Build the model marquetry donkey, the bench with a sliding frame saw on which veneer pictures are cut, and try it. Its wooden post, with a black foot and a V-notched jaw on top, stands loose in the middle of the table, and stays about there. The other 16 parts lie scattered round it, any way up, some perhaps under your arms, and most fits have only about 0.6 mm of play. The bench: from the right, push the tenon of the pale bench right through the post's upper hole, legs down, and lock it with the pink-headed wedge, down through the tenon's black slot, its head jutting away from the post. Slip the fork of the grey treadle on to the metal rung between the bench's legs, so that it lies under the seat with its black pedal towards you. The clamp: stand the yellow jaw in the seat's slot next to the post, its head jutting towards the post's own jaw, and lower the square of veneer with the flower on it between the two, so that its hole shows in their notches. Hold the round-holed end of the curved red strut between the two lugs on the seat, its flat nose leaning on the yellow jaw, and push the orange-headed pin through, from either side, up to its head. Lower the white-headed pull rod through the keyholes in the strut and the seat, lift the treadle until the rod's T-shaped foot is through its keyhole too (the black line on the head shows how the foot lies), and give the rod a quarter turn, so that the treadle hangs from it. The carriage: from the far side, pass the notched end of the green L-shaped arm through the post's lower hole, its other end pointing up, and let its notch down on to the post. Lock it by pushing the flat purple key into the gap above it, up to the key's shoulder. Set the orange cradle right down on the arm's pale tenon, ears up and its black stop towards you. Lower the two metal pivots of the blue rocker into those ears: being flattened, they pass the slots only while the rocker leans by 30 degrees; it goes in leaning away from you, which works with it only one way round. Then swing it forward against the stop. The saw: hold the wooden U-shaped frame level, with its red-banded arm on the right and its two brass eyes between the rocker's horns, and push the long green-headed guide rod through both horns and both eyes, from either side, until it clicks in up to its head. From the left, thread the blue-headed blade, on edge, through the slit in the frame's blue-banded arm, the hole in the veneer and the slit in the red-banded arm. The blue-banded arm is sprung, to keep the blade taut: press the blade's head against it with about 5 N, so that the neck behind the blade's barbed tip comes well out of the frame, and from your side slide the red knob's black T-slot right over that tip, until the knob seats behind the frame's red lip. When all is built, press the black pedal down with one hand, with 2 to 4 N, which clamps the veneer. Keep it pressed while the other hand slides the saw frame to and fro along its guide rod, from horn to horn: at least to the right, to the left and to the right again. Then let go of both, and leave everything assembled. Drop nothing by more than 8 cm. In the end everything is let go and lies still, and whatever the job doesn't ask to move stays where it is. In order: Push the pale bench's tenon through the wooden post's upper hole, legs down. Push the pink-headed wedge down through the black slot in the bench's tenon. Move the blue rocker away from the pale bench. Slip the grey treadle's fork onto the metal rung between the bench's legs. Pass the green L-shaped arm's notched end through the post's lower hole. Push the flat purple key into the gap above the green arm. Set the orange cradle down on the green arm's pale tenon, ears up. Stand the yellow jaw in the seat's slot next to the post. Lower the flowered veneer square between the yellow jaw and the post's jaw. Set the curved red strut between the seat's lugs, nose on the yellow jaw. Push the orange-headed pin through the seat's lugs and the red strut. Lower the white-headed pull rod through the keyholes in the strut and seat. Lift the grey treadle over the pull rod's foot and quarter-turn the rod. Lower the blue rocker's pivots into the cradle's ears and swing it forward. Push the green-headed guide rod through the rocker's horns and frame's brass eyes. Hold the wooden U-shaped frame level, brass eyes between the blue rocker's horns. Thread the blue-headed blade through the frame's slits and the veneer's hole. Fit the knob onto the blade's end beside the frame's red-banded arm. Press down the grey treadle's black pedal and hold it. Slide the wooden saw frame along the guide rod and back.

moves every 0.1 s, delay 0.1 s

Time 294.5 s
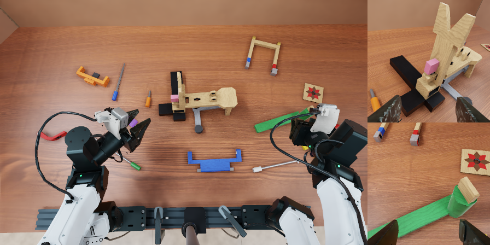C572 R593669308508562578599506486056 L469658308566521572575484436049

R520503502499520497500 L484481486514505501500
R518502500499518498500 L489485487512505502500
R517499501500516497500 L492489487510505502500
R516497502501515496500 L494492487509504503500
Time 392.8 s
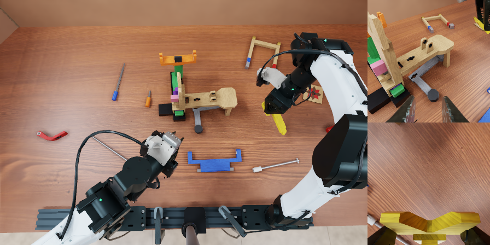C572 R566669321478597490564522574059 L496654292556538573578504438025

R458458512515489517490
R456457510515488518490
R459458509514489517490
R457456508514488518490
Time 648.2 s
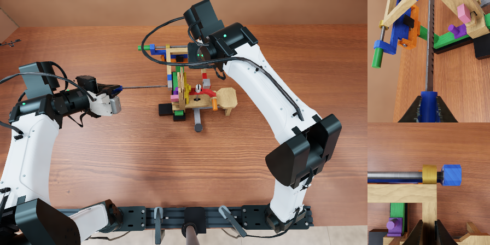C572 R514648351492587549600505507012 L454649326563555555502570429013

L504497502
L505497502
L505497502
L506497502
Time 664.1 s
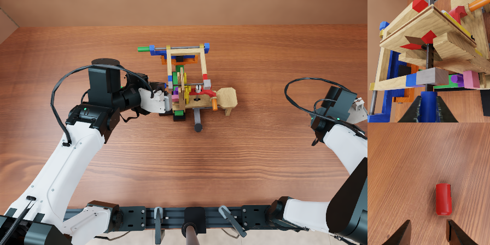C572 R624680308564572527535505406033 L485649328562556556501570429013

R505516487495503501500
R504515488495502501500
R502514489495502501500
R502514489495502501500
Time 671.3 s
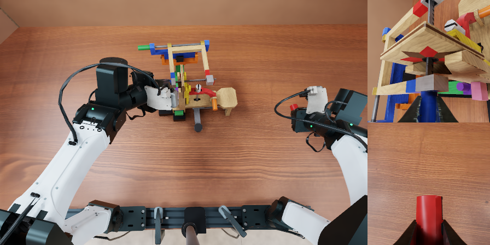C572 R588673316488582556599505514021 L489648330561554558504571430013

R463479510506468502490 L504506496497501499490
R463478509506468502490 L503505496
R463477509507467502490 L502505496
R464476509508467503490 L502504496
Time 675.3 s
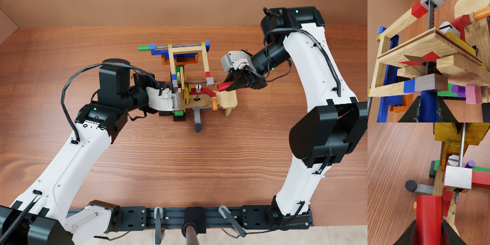C572 R530648326434572479474505596021 L490650329562555556505569428014

hold
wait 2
R500500501
R499500502
R498501503500499501490
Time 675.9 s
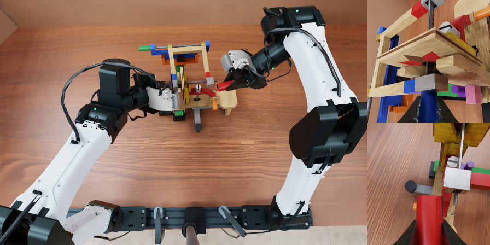C572 R529648326434572479474504596021 L490650329562555556505569428014

R498503503
R497504504
R497505504
R496504504
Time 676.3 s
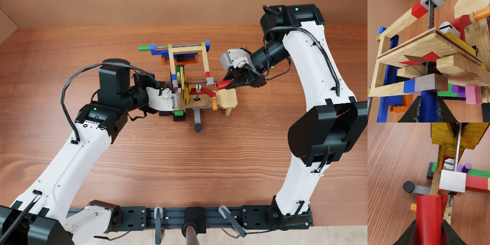C572 R529647327434572479473503596021 L490650329562555556505569428013

R497504503499500502490
R498504502
R499504502
R499504502
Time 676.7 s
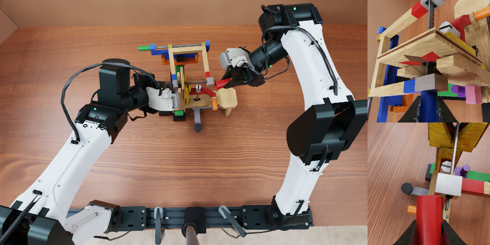C572 R528647327433571479472502596021 L490650329562555556505569428013

R500504502
R500503501
hold
hold
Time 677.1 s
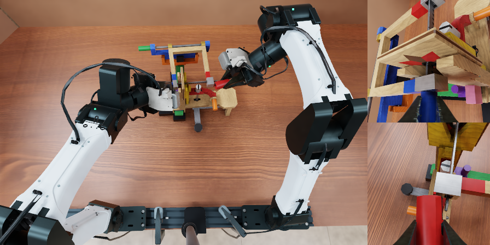C572 R528648328433571478472503596021 L490650329562555556505569428013

hold
R501501501
R500501502
R500501503
R500500503
R500500503
R500499503500500499490
R500499503
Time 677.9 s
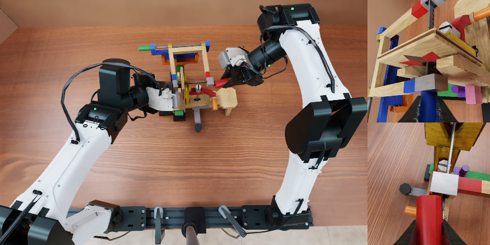C572 R528649329433571478472503596021 L490650329562555556505569428013

R500500503
R500499503
R500498503
R500498503
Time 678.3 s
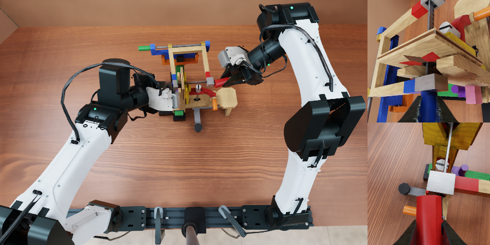C572 R527649329433571478472503596021 L490650329562555556505569428013

R500498503
R500498502
hold
hold
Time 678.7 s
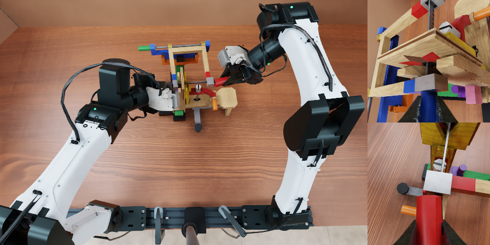C572 R527649330433571479472503596021 L490650329562555556505569428013

hold
hold
hold
hold
hold
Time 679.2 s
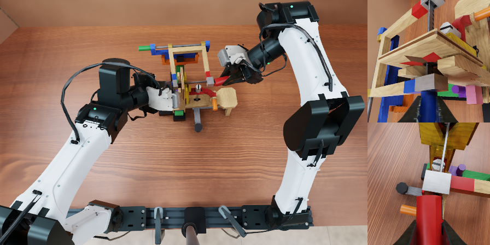C572 R527649330433571479473503596021 L490650329562554556505569428013

hold
R500499500500501500490
R500499500499503500490
R500499500499504500490
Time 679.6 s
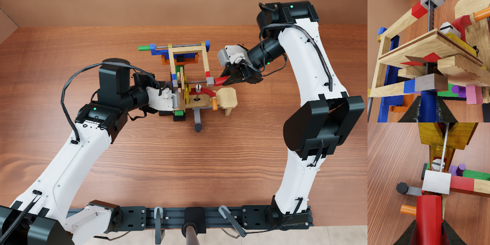C572 R527649330433571479474504596021 L490650329562554556505569428013

R500499499499504500490
R500499498499504501490
R501498497499504501490
R501497496500505500490
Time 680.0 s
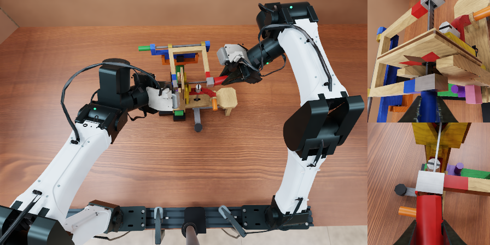C572 R527649331432571480477505597021 L490650329562555556504569428013

R501497496500505500490
R501497497499505500490
R501497497500505501490
R501497498500505501490
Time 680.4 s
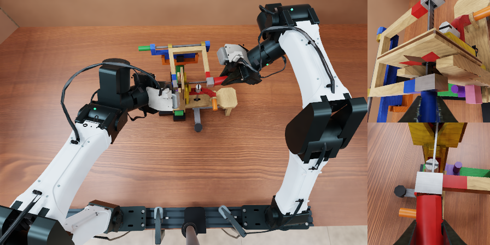C572 R527649331431571483481506598021 L490650329562555556504569428013

R500497498500505501490
R500497498500505501490
R500497499501505501490
R500496499501505501490
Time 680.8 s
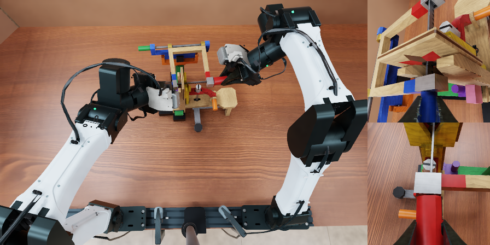C572 R527649331431571485485506599021 L490650329562555556504569428013

R500496499501505501490
R500497499501504501490
R500497499
R500497499
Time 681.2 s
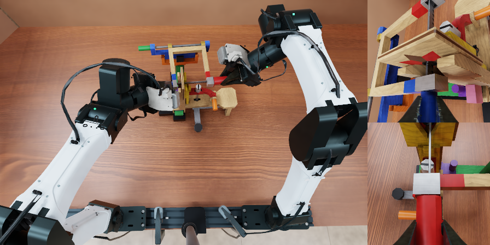C572 R527649331431571487489507599021 L490650329562555557505569428013

R500497499
R500497499
R500497499
R500497499
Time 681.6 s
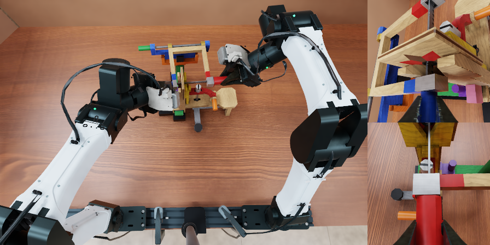C572 R527649331430571489490506599021 L490650329562555557505569428013

R500497499
R500497499
R500498499
R500498499
R500498500
R500498500
R500498500
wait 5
R499498500 L499500499
R498498500 L498500499
R497498499 L497500499
R497499499 L495500498
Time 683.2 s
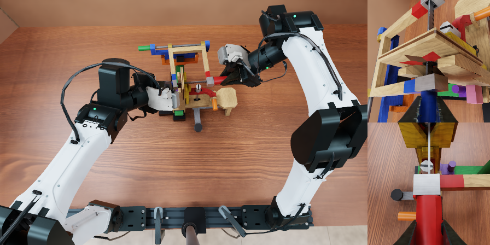C572 R527649331430571489490505599021 L490650329562554556505569428013

R496499498 L495501498
R496500498 L494501498
R495501498 L493502498
R495501498 L492502498
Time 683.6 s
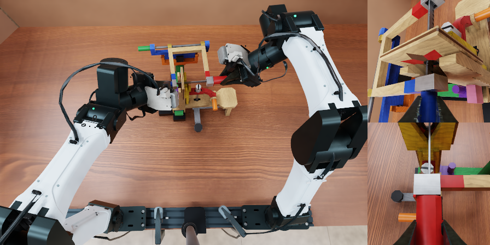C572 R526648331429570489490505599021 L489649329563554556505569428013

R496502499 L493502498
R497503499 L493502498
R497503499 L494503498
R497503499 L494503498
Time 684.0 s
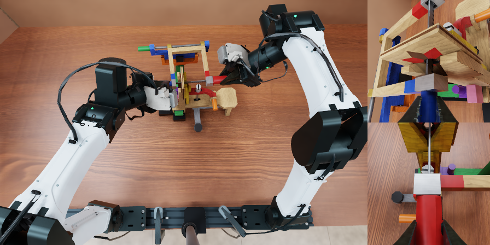C572 R526647331429570490490505599021 L489649329564553556506569428013

R497503499 L494503498
R497503499 L494503498
R498503499 L494503498
R499503500 L495503498
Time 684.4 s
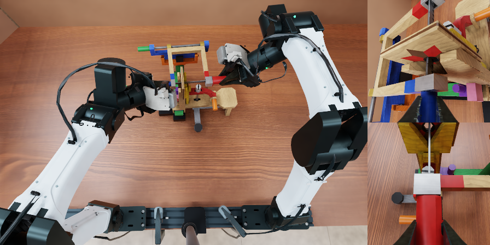C572 R525647330429570490491505599021 L488649329563553556505569428013

R500503500 L497503499
R501503501 L498503499
R501503501 L499504500
R501503501 L499503500
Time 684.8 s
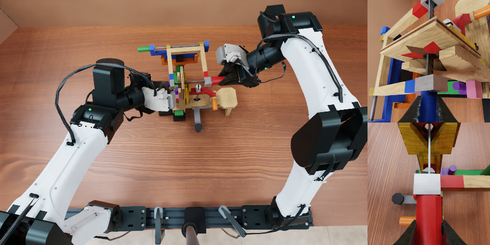C572 R525648330430570490490505599021 L488649329563554556505570428013

R501503501 L499503500
R501502501 L499503500
R502502501 L499503500
R501502501 L499503500
R501501501 L499502500
R501501501 L499502500
L499502500
L499502500
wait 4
R500500500499500500523 L500501501500500500523
R500501500499500500523 L500501501500500500523
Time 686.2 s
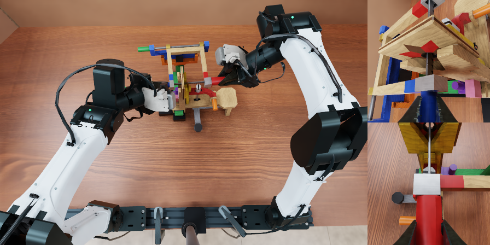C572 R525648330430571489490505599029 L487650328563554556504569428019

R500500501500500500515 L500499502501500500516
L500495504
L500495504
L500495504
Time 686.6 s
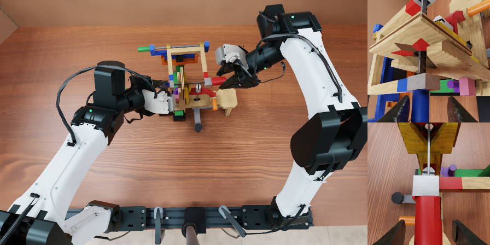C572 R525648330430571490490504599044 L487651327563555555503569427035

L500495504
R500502499 L500495503
R505493501499501500500 L495491497
R510484502498503500500 L490485491
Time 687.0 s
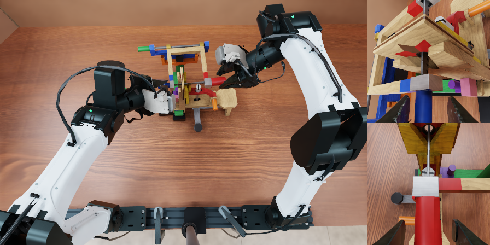C572 R525647330430571489490505599044 L487650328563555555503569428035

R509479506496510498500 L487485479502502502500
R506480510495517497500 L486487472506504503500
R501485508492520497500 L494504470509508506500
R500487506491521497500 L501525469508510508500
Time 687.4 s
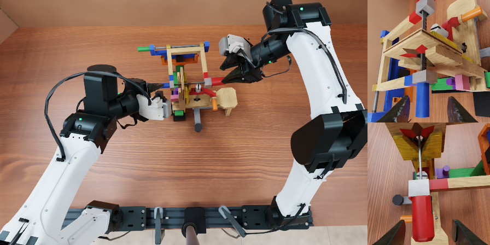C572 R526642333429571494502511599044 L485645320564553556500573431035

R499485504493519496500 L505535473506510510500
R499483503494519496500 L509537476508511511500
R498481502495519496500 L511536479510512511500
R498482500495517496500 L508534483509510511500
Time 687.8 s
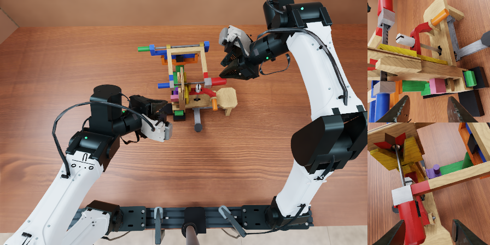C572 R526641337430572501521519596044 L489656312567554552485578439035

R498484500494519495500 L510536486509510512500
R498486502494520495500 L514537490510511512500
R499487501495518495500 L512535492507508511500
R499487500495518496500 L513540494506508512500
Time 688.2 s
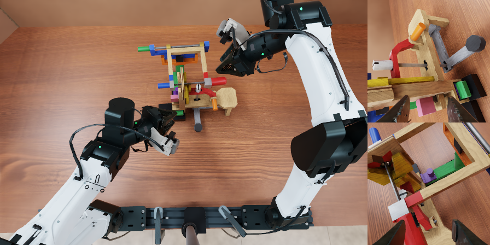C572 R524639339433574507538526589044 L495664308569553549471583452035

R499488502495519496500 L518540497508508512500
R499489501496517496500 L517540497507508512500
R500490501495519495500 L517543496505507512500
R500490502495521495500 L518541497506506512500
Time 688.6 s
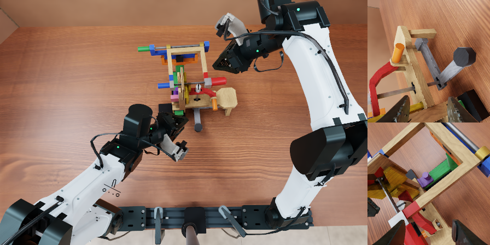C572 R523638341436576513552531579044 L503673307571553546460585465035

R500489502496518495500 L514536496505505510500
R500488502496520496500 L509533499502502509500
R500488505496522496500 L507528504501499507500
R501487504499518497500 L504522504500498505500
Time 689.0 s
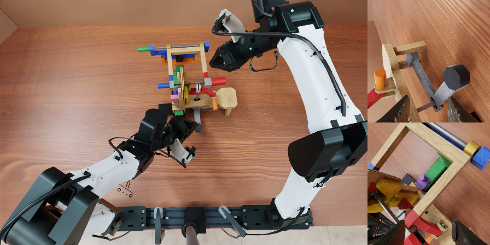C572 R521639342441579517566536566044 L510681306571555544453584472035

R501487505498520497500 L500513504500498504500
R501487506498523496500 L498507504500497503500
R500488507496526496500 L498505504500498503500
R499489508496527496500 L498505504500498503500
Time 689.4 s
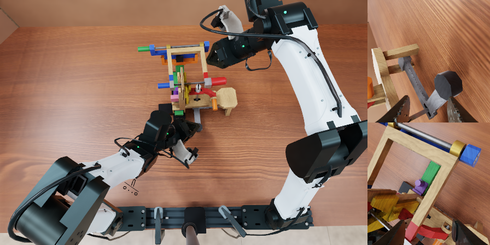C572 R520639344447582522578538549044 L510683306570556544451583472035

R500491510496527496500 L498505504500498502500
R501496510496525496500 L498504504
R502500510497522496500 L499502503
R503506510496521495500 L500499503
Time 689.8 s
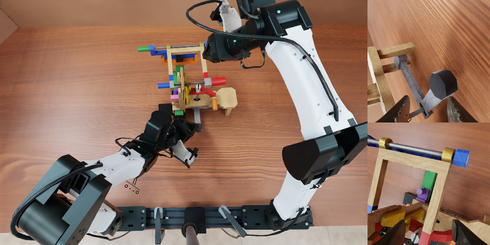C572 R519637346453583529587540528044 L510685307568558545450582471035

R502508510496520495500 L501498502
R502507510497520495500
R503504508498515496500
R504501506500510496500
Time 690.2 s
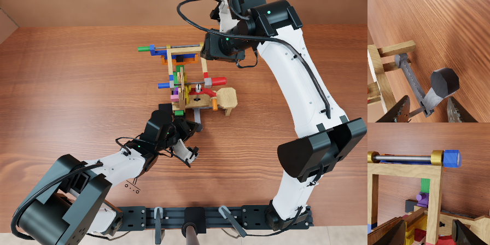C572 R517639347459586531591540511044 L510685307568557546450582471035

R505500505501506496500
R505500503502504496500
R504500502502502496500
R504501502502502496500
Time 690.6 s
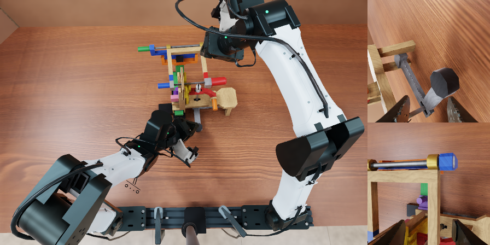C572 R518639348461586532592539507044 L510685307568557546450582471035

R503500501502501497500
R503500501
R502500500
hold
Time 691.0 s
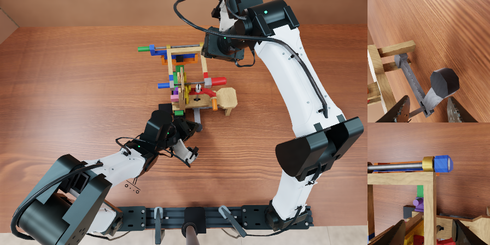C572 R519639349463587534593537506044 L510685307568557545450582471035

hold
R500500498
R500498498
R500497499
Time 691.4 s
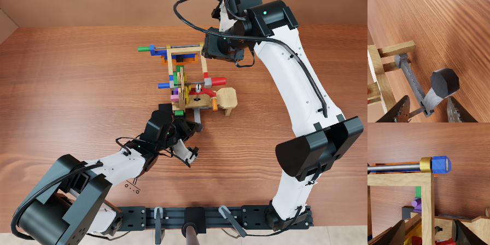C572 R519640349464587534593536506044 L510685307568557545450582471035

R500497499
R498501500501500500488 L502502501500500500465
R496505501502500500488 L503504502500500500465
R495508501502500500494 L505505503500500500488
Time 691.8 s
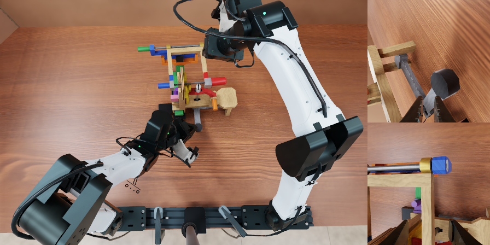C572 R518642350464587534593536507032 L510685307568557545450582472000

R496508501 L505505504
R497508501 L505505505
R497508502 L504505505
R496508502 L503506504
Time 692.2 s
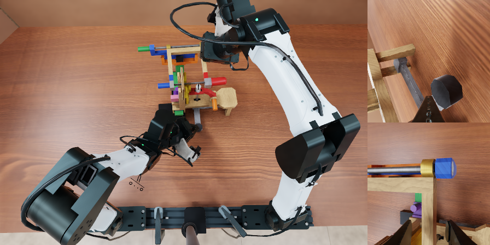C572 R517645350464586535593536508032 L512686308569557545450582472000

R496507502 L503505504
R497507502 L502504504
R498507501 L501504503
R499506501 L500504502
